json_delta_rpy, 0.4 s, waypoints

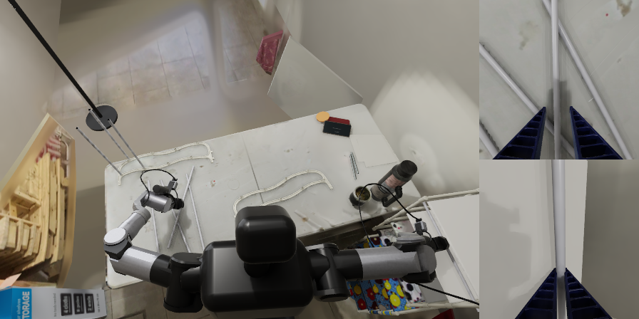R 96 -861 188, 15 -85 -50, 5 -50 86, 11. L 404 359 77, 31 -15 -94, -25 -97 7, 33. Camera -90 33 1447, 47 -1 -88, -6 -100 -2

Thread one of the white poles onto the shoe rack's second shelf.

{"right": {"position": {"x": -0.6, "y": 9.1, "z": 0.8}, "rotation": {"roll": 0.0, "pitch": 0.1, "yaw": 0.0}, "grip": 0.26}, "left": {"position": {"x": 0.1, "y": 0.1, "z": -37.2}, "rotation": {"roll": 0.1, "pitch": -0.1, "yaw": 0.0}, "grip": 0.33}}
